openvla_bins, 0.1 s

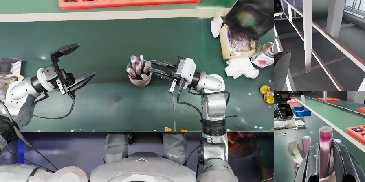R 39 -70 551, -95 -32 4, 33 -94 11, 13. L -133 -77 497, 88 -48 -2, -47 -86 19, 82. Camera 701, -4 -11 -99

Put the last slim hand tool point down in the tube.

128 128 128 128 128 128 0 128 128 128 128 128 128 255
